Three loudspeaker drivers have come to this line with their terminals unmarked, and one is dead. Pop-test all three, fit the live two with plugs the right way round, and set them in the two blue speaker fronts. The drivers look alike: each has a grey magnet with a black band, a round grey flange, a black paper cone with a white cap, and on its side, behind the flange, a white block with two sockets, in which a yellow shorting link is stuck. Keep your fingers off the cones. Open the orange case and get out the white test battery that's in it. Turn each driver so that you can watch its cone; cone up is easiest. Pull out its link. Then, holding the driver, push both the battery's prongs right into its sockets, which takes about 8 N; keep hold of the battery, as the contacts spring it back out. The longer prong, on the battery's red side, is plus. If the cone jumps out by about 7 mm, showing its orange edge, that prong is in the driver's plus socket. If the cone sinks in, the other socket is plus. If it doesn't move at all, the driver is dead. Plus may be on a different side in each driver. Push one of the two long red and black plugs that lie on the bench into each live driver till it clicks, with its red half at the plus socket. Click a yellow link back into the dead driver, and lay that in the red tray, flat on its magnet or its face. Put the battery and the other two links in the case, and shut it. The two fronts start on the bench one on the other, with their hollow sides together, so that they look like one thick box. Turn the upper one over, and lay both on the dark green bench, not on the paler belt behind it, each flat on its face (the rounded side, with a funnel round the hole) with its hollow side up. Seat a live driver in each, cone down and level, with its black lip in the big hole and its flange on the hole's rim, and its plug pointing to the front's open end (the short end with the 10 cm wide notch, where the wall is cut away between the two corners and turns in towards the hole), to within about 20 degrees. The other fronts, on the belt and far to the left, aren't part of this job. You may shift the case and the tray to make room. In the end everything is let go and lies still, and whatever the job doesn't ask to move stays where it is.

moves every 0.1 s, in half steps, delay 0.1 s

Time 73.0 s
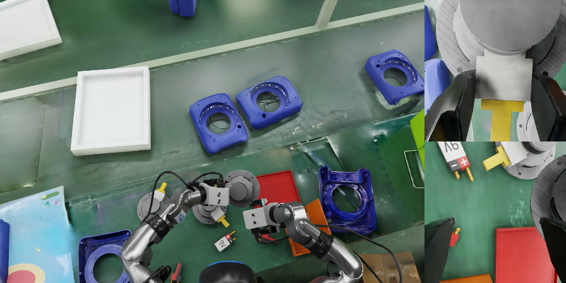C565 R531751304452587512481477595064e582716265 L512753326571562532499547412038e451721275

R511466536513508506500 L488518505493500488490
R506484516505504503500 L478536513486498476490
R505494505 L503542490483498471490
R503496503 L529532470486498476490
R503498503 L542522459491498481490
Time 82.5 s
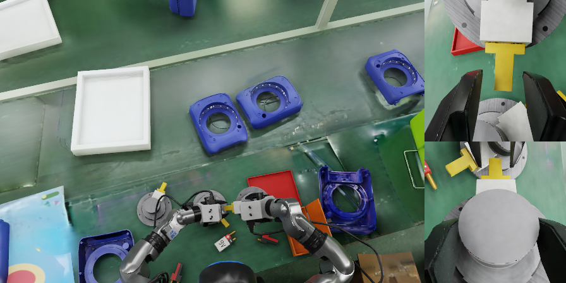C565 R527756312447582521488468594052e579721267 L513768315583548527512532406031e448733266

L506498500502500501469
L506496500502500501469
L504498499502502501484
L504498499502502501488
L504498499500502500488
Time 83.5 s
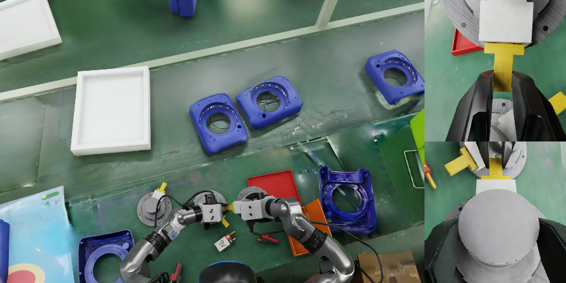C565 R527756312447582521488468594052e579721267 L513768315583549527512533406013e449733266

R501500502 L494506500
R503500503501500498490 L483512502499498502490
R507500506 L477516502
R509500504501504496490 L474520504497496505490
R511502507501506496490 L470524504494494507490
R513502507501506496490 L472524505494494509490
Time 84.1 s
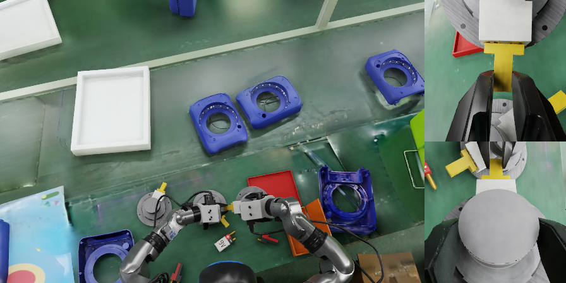C565 R527755312447582520487468594052e579721267 L512768315584547527511534407013e448733266

R514502510501506496490 L469526506494492509490
R513500507501506496490 L474520504496494507490
R511500507501506496490 L477518502497496505490
R511500507501506496490 L477518502497496505490
R509500506 L484516500497496503490
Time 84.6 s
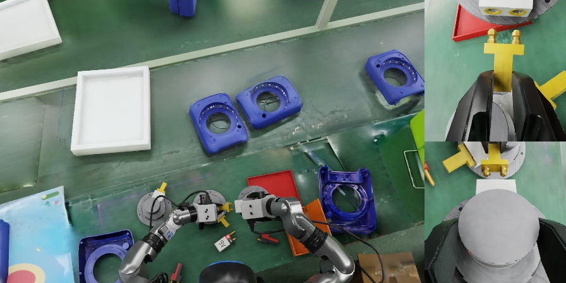C565 R528755313448583522489468594052e579721267 L508771316581550529513533406013e448733265

R507502504 L488512499
R507502504 L489508501
R507502504 L489506501
R507502504 L489506501
R505502503 L494506500
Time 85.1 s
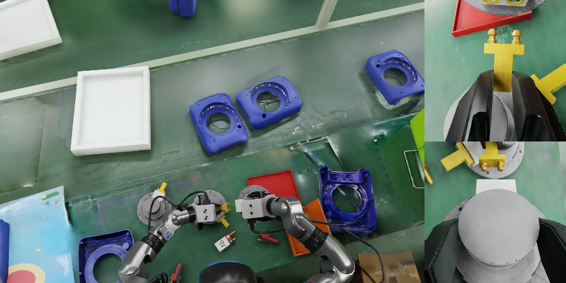C565 R528755313449583522489468594052e579721267 L507772316581551529513532406013e448733265

R504502501 L496504501
L496504501
hold
hold
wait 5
L484496475
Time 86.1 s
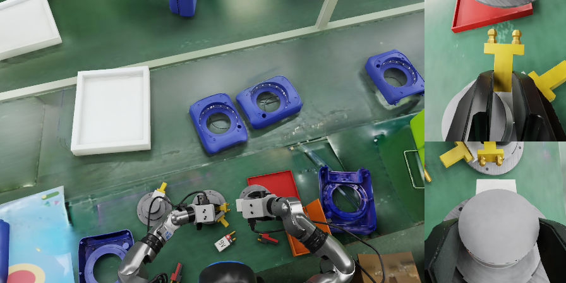C565 R529755314450583523490468594052e579721267 L506773316580552529514532406013e446732263

L468494450
L465486437
L485474430503504497490
L499466427503506495490
L504464422503506495490
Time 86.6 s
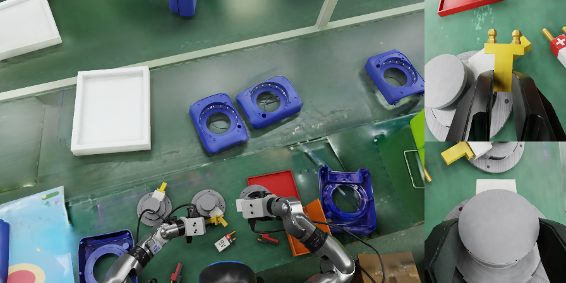C565 R529755314450583523490468594052e579721267 L498772302579554529513531406013e438728256

L507474448502504494490
L513480468496518501490
L514488479490530508490
L510494476488538515490
L508502471485540517490
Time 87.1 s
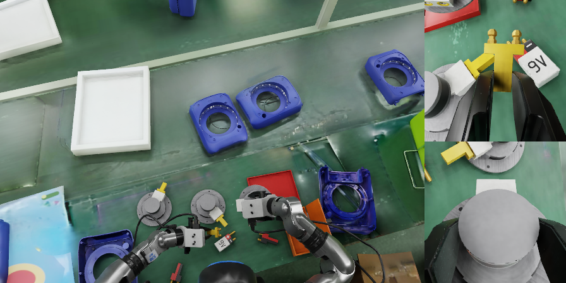C565 R529755314450583523490468594052e579721267 L499768295580557518501529404013e435724253

L509504473487540519490
L509504475488540522490
L509506475490540524490
L508506477491538527490
L509508480492536529490
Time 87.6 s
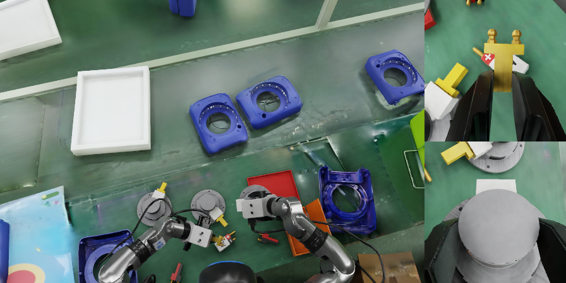C565 R529755314450583523490468594052e579721267 L501768290571569488467518407013e439723261

L509508480494536530490
L511510482496536532490
L510508484498534532490
L519512484500530531490
L527514482501526529490
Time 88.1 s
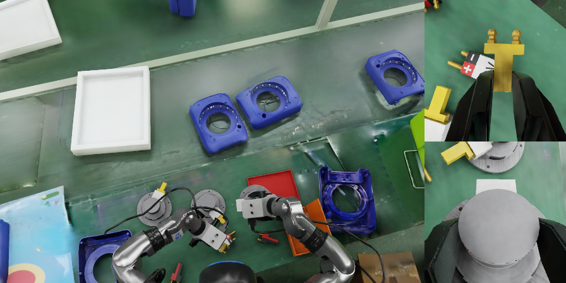C565 R529755314450583523490468594052e579721267 L505769285546583468439504421013e448722272

L548520484501516519490
L561526487501506511490
L570530492
L552522499
L542528507e540524504
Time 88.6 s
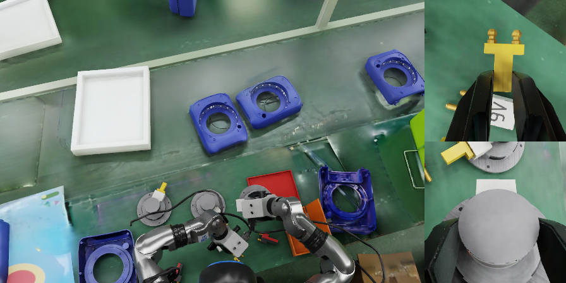C565 R529755314450583523490468594052e579721267 L517773281537585463432497426013e459725277

L537534510
L542534507
L532528511
L526524505
L518516503
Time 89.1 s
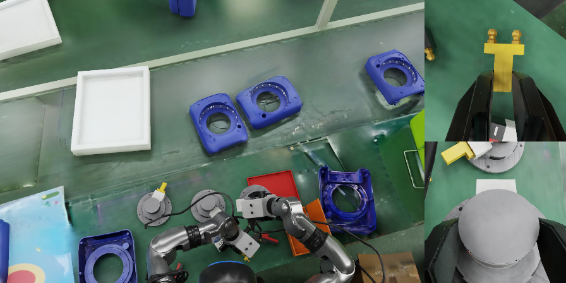C565 R529755314450583523490468594052e579721267 L525781282536586464434497425013e468730278

L510516501
L506516500
L506516500
L506516500
L506516500
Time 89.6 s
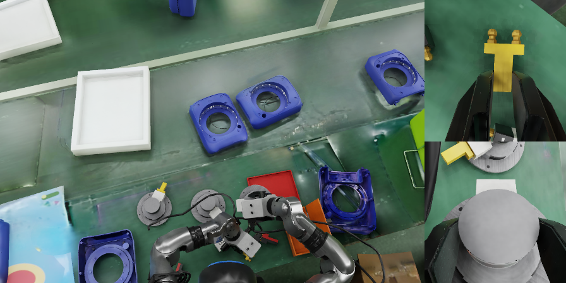C565 R529755314450583523490468594052e579721267 L526784282536586465434497425013e470731277

L506516500
L507510498
L507504498
L505504497
L503504497
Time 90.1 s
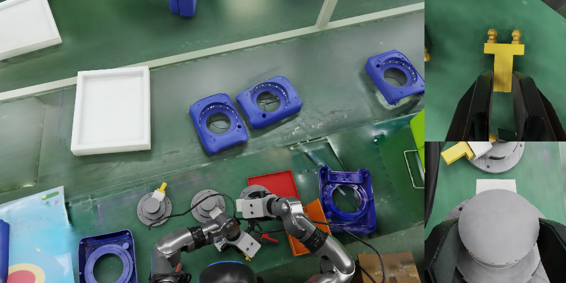C565 R529755314450583523490468594052e579721267 L526786282536586465433498425013e471732277

L503504497
L505504497
L503504497
L501504498
L501504498
L501504498
L501504498
L501504498
L501504498
L501504498
L501504498500500500515
L501504498500500500515
L499502498500500500511
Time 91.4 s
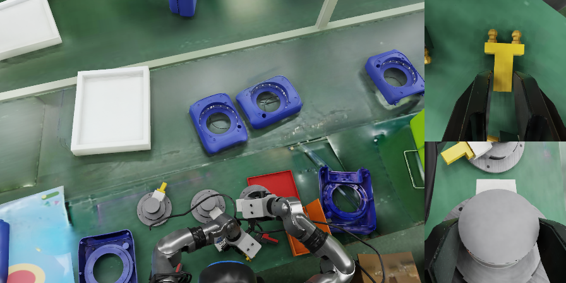C565 R529755314450583523490468594052e579721267 L526786282536586465433498425021e471732277

L502496501
L502494501
L501496502
L498458501
L493420502
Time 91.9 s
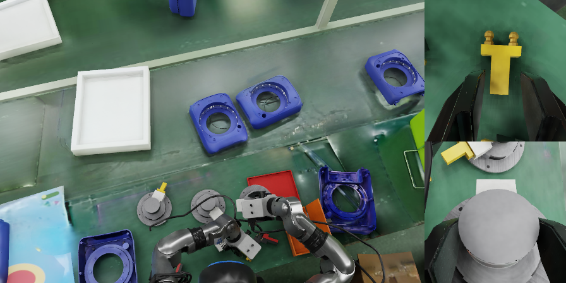C565 R529755314450583523490468594052e579721267 L526786282536587466433498426027e470732277

L480420499499488498506
L468440496497478497506
L466464497497466497506
L474476497497460495500
L478486498497456495500
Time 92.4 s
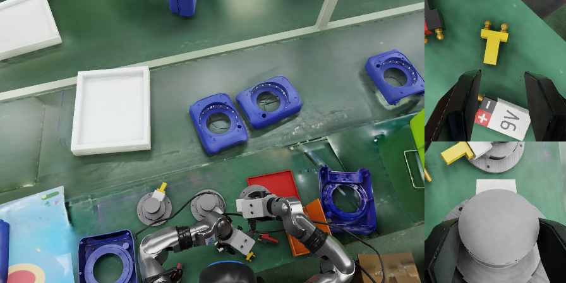C565 R529755314450583523490468594052e579721267 L520773283542586473447499415035e460727276

L474488504499456496500
L474488505501456496506
L472490505501454496506
L472492505501454496506
L469494506501454496500
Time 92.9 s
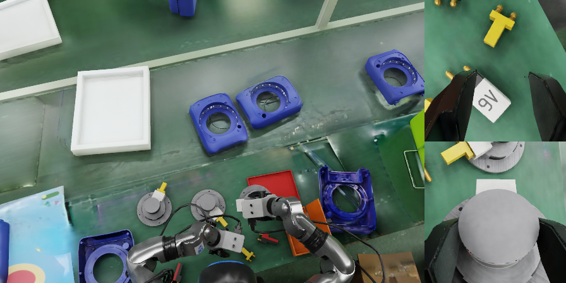C565 R529755314450583523490468594052e579721267 L513772283552585489480499402042e452731270

L471498507501454496500
L471500507501454496500
L471502507501454496500
L471504509501454498500
L473506507501454498500
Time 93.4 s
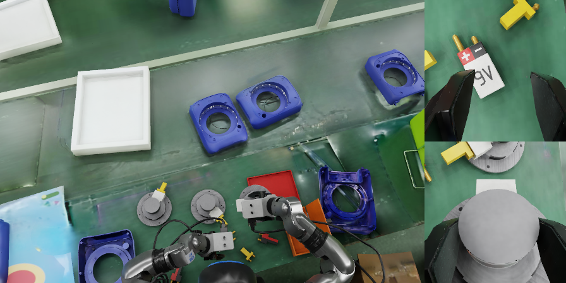C565 R529755314450583523490468594052e579721267 L508773284555583506511499401043e449737262

L478508507501454498500
L478512505502454499500
L480516505502456499500
L484512506502470501500
L488512505501482502500
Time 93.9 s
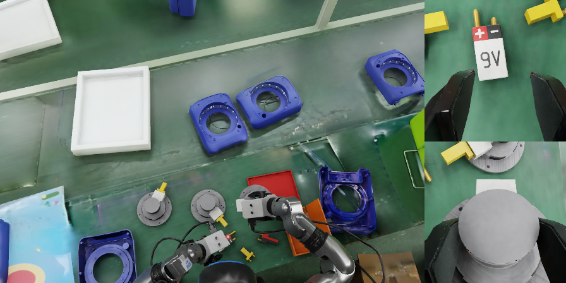C565 R529755314450583523490468594052e579721267 L504775285552582525546498411043e453746252

L494514500501486502500
L497520495499486502500
L497520497500486500500e503508482
L497518497499488502500e497504487
L503512490
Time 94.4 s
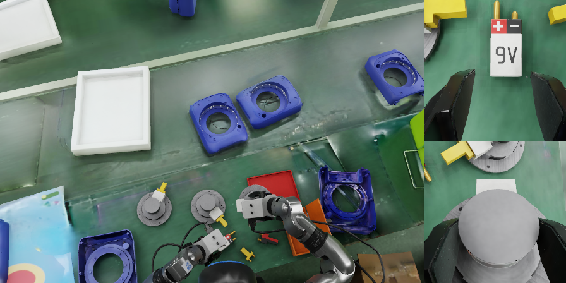C565 R529755314450583523490468594052e579721267 L503778287548582532555501416043e455749249

L505508489
L503506490
L503506490
L503506488
L503506490
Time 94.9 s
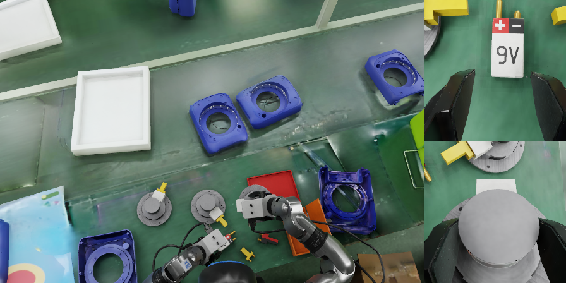C565 R529755314450583523490468594052e579721267 L503778287547582533557500418043e455749248

L502504492
L502502494
L501502496
hold
hold
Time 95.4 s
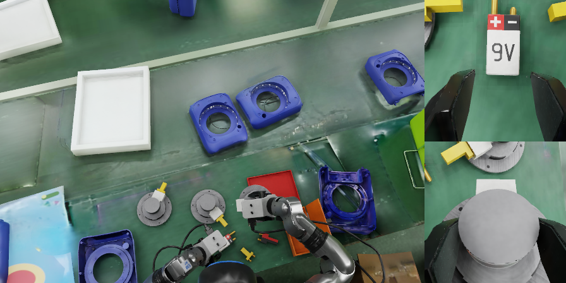C565 R529755314450583523490468594052e579721267 L503779285547582531556499417043e455749248

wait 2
L507512504
L512522509
L511528511499498502500
L511522513499496502500
L509516513
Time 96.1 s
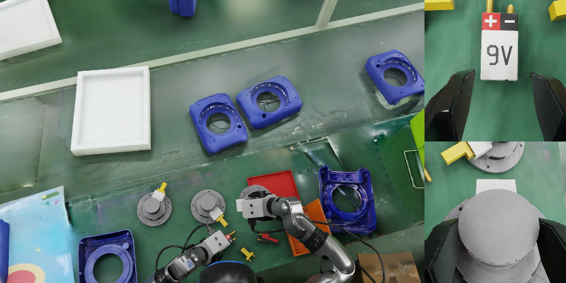C565 R529755314450583523490468594052e579721267 L505783286547583530556498417043e455749248

L508512510
L506512510
L508512510
L510512511
L508508510e499496512
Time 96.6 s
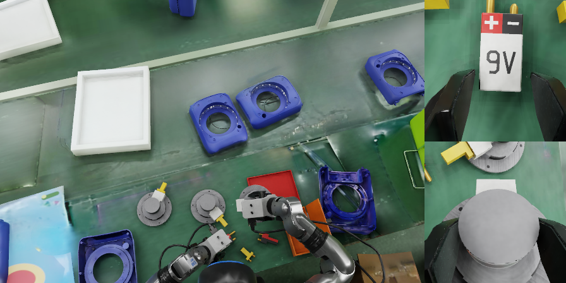C565 R529755314450583523490468594052e579721267 L507786287547583530557498418043e456749249

L504504509e497494512
L506500502
L504500501500500500460
L501498502502500501460
L501498502500500500470
